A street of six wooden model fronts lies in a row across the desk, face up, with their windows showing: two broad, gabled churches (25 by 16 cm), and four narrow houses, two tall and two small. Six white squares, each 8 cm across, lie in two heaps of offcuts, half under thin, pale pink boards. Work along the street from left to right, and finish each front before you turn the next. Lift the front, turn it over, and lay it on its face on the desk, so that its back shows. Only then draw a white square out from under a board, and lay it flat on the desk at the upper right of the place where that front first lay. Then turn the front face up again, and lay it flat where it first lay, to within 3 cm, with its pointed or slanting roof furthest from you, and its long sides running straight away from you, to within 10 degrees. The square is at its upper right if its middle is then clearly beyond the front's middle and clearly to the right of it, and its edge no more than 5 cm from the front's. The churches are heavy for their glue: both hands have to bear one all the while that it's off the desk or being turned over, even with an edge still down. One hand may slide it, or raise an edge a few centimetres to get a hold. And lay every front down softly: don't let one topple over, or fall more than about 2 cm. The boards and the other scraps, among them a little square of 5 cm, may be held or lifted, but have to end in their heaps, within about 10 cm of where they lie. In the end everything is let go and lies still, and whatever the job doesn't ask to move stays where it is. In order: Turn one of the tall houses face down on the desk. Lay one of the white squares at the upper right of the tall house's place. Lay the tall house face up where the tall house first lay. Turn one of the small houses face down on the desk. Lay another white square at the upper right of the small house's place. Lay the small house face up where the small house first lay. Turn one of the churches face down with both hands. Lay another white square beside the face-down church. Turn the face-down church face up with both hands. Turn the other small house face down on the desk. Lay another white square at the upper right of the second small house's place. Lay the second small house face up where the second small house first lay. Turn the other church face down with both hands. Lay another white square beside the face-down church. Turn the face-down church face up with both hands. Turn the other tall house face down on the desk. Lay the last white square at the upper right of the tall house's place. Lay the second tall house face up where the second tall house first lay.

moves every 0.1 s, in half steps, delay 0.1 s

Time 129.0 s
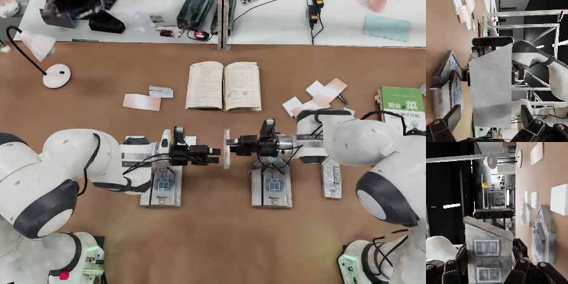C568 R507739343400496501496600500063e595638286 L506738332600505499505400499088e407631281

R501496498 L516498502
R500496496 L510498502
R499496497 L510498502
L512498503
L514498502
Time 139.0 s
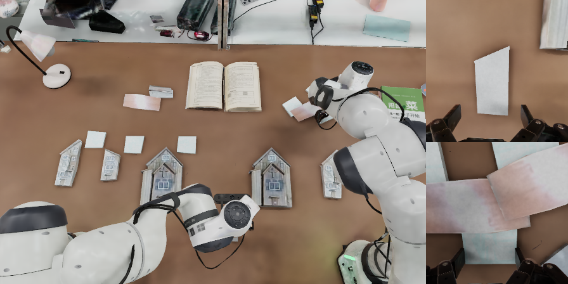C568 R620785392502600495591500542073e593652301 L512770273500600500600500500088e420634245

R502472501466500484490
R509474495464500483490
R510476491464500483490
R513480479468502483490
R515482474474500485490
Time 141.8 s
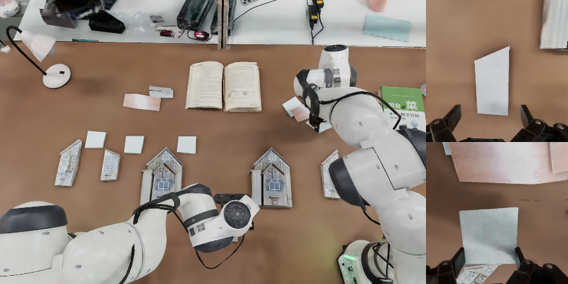C568 R610769372517592464589502546073e588648293 L512770273500600500600500500088e420634245

R445504486507496505490
R448504485507496505490
R448504485507496505490
R445506486507498505490
R447504487507498505490
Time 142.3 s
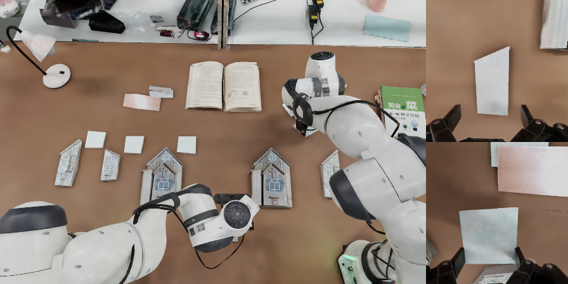C568 R596770369515594470587502550073e586644286 L512770273500600500600500500088e420634245

R447502487506496507490
R447502487506496507490
R448504485507496505490
R445506486507496503490
R445506486507496505490
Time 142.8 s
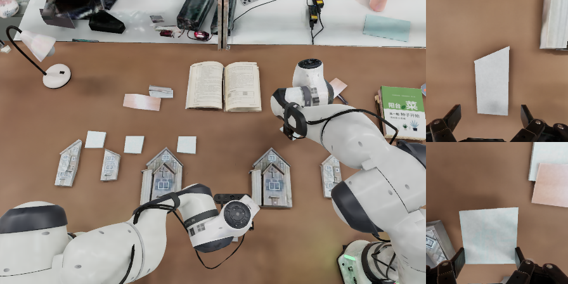C568 R581770365512596475584503554073e585642281 L512770273500600500600500500088e420634245

R447504487507496505490
R449502488507498505490
R445502486507498505490
R445504486507496505490
R449504488507496505490
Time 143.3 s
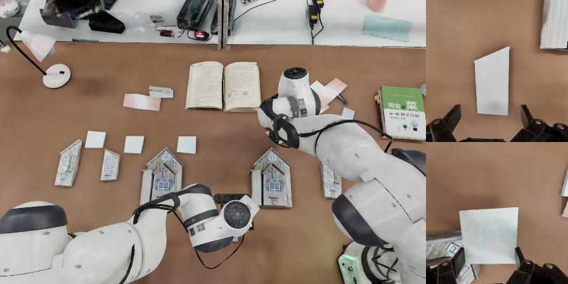C568 R567771362510598481582503557073e583640275 L512770273500600500600500500088e420634245

R448502485507496505490
R448504485507496505490
R447504487507496505490
R447504487505498504490
R447502487505498504490
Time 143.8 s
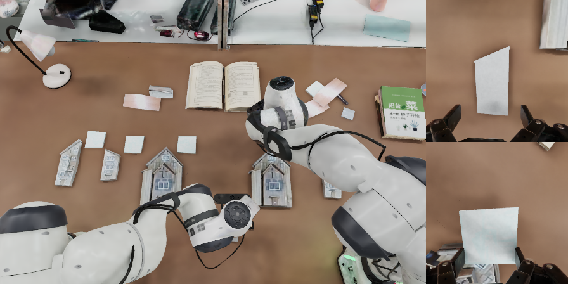C568 R553771358507599487579502561073e581640271 L512770273500600500600500500088e420634245

R444502488507496505490
R446504489507496505490
R446506489507496503490
R447504492507496503490
R444506488507496503490
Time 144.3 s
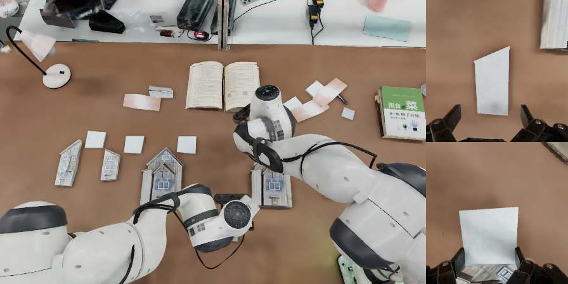C568 R539771354504600493577501564073e579641268 L512770273500600500600500500088e420634245

R445504486505496504490
R448510490505498504490
R449516492507498505490
R462536493506498502490
R473548493504498502490
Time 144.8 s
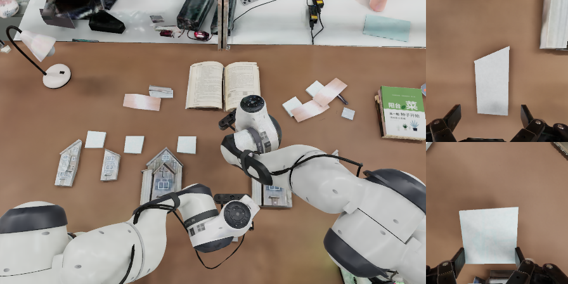C568 R525774351501600499574500567073e575643265 L512770273500600500600500500088e420634245

R488548502
R493540506
R498528504
R497522503
R497516501
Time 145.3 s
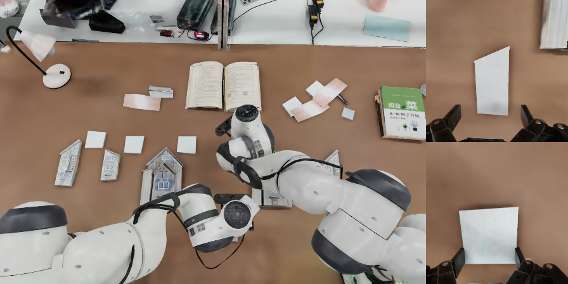C568 R523784350501600500574500567073e571649266 L512770273500600500600500500088e420634245

R497514503
R497508503
R497504503
R497502501500500500515
R500502500500500500515
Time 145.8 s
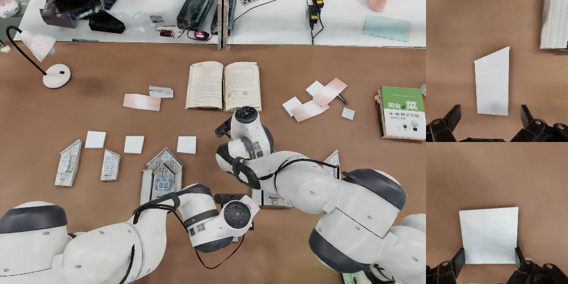C568 R523786350501600500574500567073e570650267 L512770273500600500600500500088e420634245

R500502500500500500515e505496509
R499500502500500500509e506496507
R499454502
R500408500
R500426494
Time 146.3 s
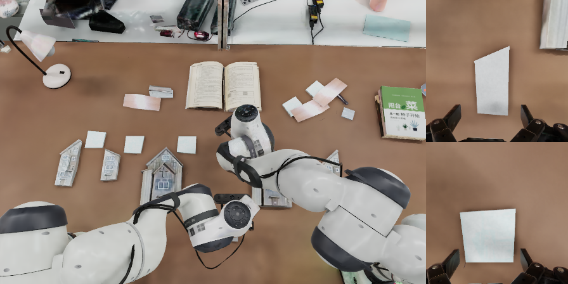C568 R522781351500600500574500567087e571649267 L512770273500600500600500500088e420634245

R507480494
R508522501
R497510501
R496494500
hold
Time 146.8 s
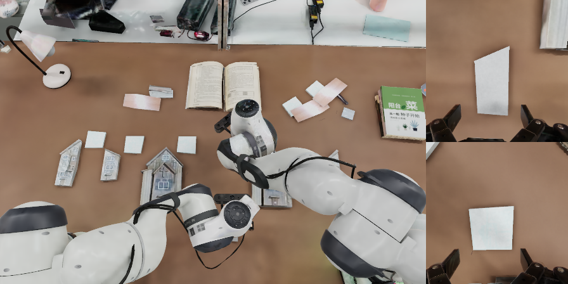C568 R522775351501600500574499567087e574644265 L512770273500600500600500500088e420634245

hold
hold
hold
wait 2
L498522499
L496546498
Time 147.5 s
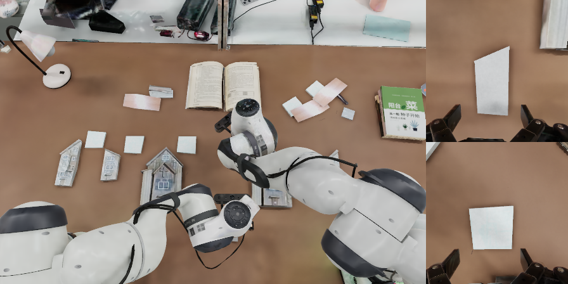C568 R522775351501600500574500567087e575643265 L511771273499600500600501500088e420635245

R499488497500506515500 L499560497
R498478495499514530500 L503554499
R502472490498514538500 L505534498
R499474491497514535500 L504528500
R493478491497514533500 L504522500
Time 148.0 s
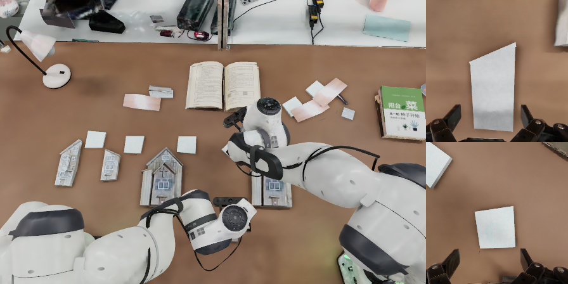C568 R522770350481598500579515560087e582637267 L511782273499600501600501501088e425639244

R496478490497514533500 L504520500
R497474490495512535500 L504510500
R497474490494512536500 L503506499
R496476494494512536500 L502502501498498499460
R497476492493512534500 L502502501498498499460
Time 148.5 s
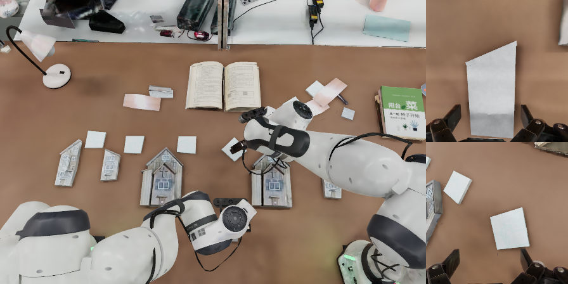C568 R521764348452588500577542548087e593631270 L511785273499600501600501501086e427641244

R495474491491512533500 L502502501498500499460
R495472491492512536500 L503502499500502500460
R497474490492510536500 L503502499500500500460
R497472492490510535500 L500502500500500500460
R496470494490510535500 L500482500500500500460
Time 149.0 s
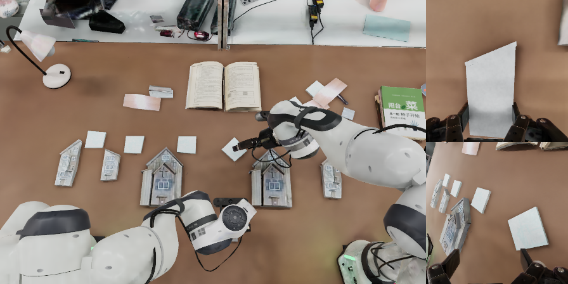C568 R520757346428569500565568535087e600628272 L511785273500600500600500501063e426641245

R496472494490508535500 L500464500500500500460
R499476493490506530500 L498438510500500496490
R498476495491506527500 L492428520501500492490
R497482497493506523500 L488440523501500492490
R498480495491506527500 L489456532501500487490
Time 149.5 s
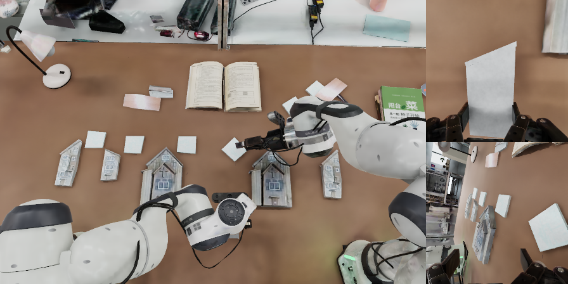C568 R520751345412547500546586523087e603628275 L511773275504600500600496501063e420635247

R499476497489506532500 L492464542500500483490
R500472496488506536500 L488468551500500478490
R500474496486504533500 L487468549498502478490
R497474497486504533500 L491472544497502480490
R497472497486504533500 L491474544499502480490
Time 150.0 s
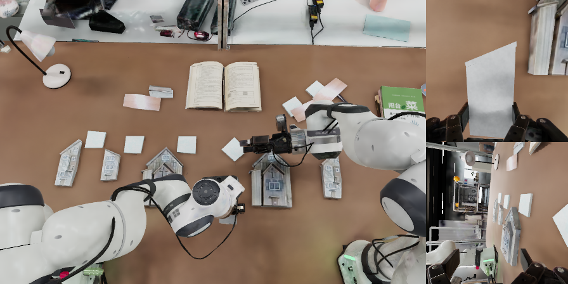C568 R519744343402520500520598510087e602631280 L509764287521598500598479501063e411628253

R500474496486502535500 L493472545500502478490
R499472497488502534500 L491474544500500478490
R499484502494502519500 L490474546500500478490
R497496501 L493470545500502478490
R495492502 L493470545498502478490
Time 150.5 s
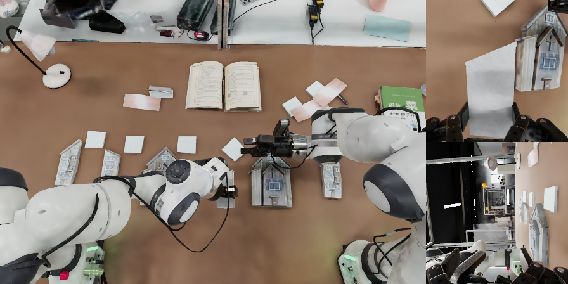C568 R519739342400496500496600499087e600636288 L508757301539592501592461501063e405625259

R499494502 L492472546498500478490
R501498503 L495472545500502472490
L497470544500502468490
L498472542500502463490
L499470545499502459490
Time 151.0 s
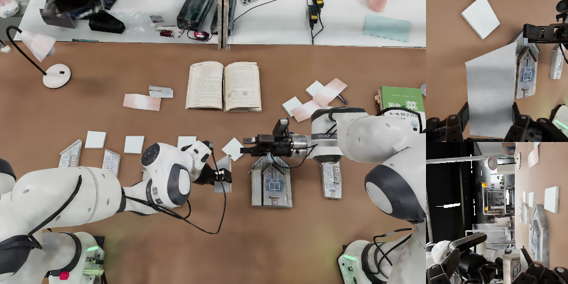C568 R519739342400496500496600500087e600636287 L506750313559581500581441501063e400623264

L500476537499500459490
L501478530501500460490
L501482524502502462490
L501482524501500460490
L498484525501500460490
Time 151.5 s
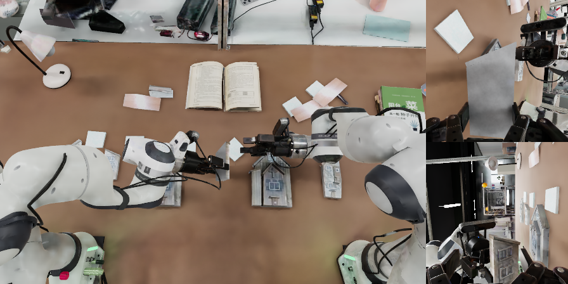C568 R519739342400496501496600500087e600636287 L506744322584554500554416501063e397623270

L498486525501500461490
L500484526501500461490
L502482527501502461490
L505486526501500461490
L509484525501500461490
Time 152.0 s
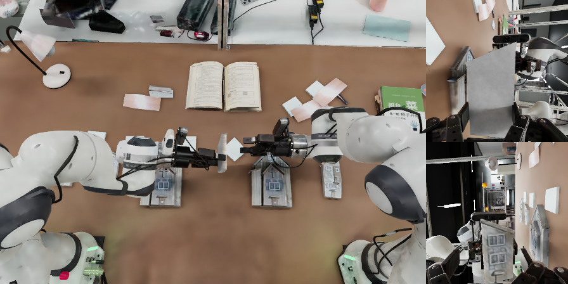C568 R519739342400496501496600500087e600636287 L506740329598521499521402501063e400626277

R478500500 L520490515502500475490
R463498500 L525496508503500488490
R457502500 L527492502502500494490
R469504502 L515496500
R481502505
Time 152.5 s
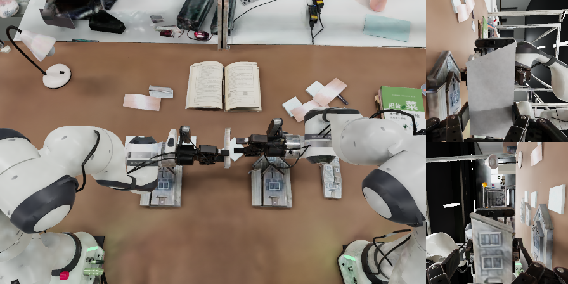C568 R513738342400496500496600500087e598636286 L511738332600505500505400500063e406632283

R481502503
R482502501 L500494500
R487504501 L498494499
R488502502 L498496499
R486502503
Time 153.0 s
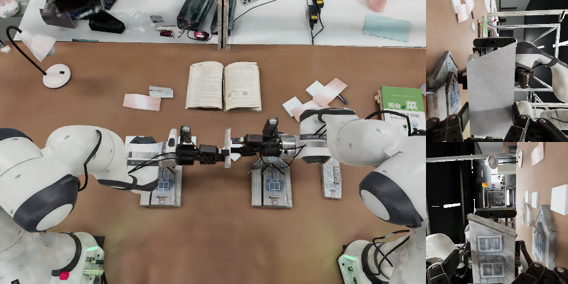C568 R509738342400496501496600500087e597637286 L511739333600505500505400500063e407632284

R482502501
R488504502498500499460
R497504503498500499460
R501502503500500500460
R499502502500500500460
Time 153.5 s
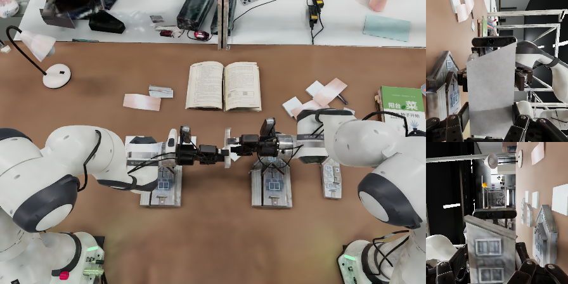C568 R507738342400496501496600500071e596637285 L511738332600505500505400500063e407632283

R498500499499498502460
R497498501499498502460
R497498501499498502460
R498496499500500500460
hold
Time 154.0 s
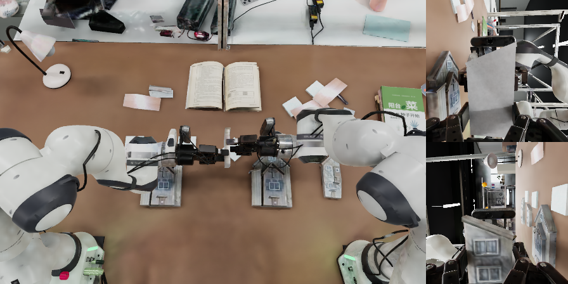C568 R507739342400496500496600500064e595637286 L511738332600505500505400500063e407632283

hold
hold
hold
L503502499499500502525
L501502498499500502525
